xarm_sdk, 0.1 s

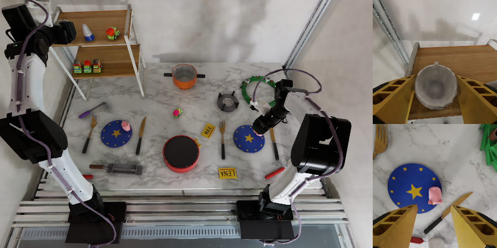R 332 -346 73, 13 9 -99, 62 -78 1, 55. L 569 427 378, 95 -1 -32, -2 -100 -1, 61. Camera -109 -6 850, 50 -1 -86, -1 -100 1
right.set_servo_cartesian([332.1, -346.4, 73.0, 179.7, -9.0, 38.6])
right.set_gripper_position(506)
left.set_servo_cartesian([569.2, 427.4, 377.9, -179.0, -71.2, -1.8])
left.set_gripper_position(561)

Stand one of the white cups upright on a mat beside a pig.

right.set_servo_cartesian([332.1, -346.4, 73.0, 179.6, -9.0, 38.6])
right.set_gripper_position(516)
left.set_servo_cartesian([568.3, 427.2, 372.9, -179.6, -70.2, -1.3])
left.set_gripper_position(504)
